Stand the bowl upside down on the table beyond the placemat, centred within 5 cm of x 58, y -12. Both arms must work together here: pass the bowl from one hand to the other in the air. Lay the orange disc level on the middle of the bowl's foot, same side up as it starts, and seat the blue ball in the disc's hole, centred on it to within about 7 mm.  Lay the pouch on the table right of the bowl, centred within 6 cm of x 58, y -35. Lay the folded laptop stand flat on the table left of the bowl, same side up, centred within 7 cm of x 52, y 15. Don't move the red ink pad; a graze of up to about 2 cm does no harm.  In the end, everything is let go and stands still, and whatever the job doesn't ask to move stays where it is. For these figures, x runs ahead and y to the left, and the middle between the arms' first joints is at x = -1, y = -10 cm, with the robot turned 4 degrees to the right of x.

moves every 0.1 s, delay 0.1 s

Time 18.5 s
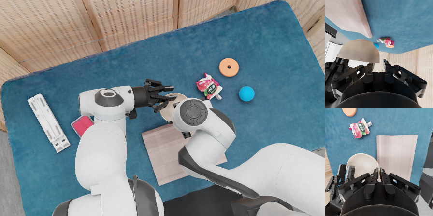C575 R512759307496599513530514406006e588634232 L506756333591536522470518594030e469650236

L500500500499500500470
L500500500499500500470
L500500500500500500473
L500500500500500500483
L499500500500500500493
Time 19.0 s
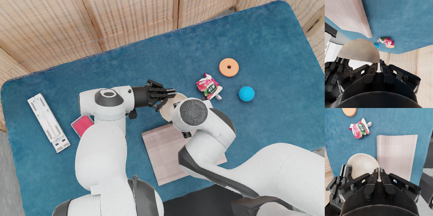C575 R512759308496599513530514406006e588634232 L506756334591536522470518594007e469650236

L500500500499500500494
L501500500499500500494
L501499500500500500494
R500501499501500500540
R499500499501500500540
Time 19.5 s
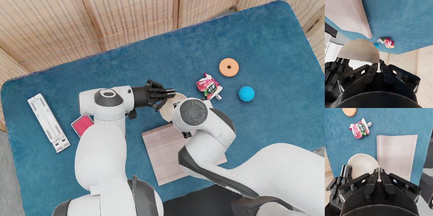C575 R512759307496599513530514406007e588634232 L506756333591536522470518594006e469650236

R499500499500500500540
R501500501500499499540
R502488500500500499540
R501477498500500500540
R508467498500500500540 L501498501505503501494
